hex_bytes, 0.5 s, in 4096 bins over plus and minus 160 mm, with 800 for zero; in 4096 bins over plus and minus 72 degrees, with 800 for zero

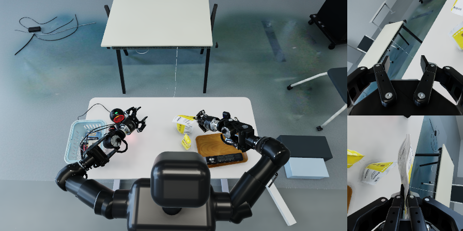R 129 1048 570, -54 63 55, -24 -75 62, 5. L -170 1025 596, 47 34 82, 51 65 -56, 64. Camera 1313, 0 87 49, 100 0 0

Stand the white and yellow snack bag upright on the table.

BB2655CBF9057DB876FFF877D436F75C87667D25D2
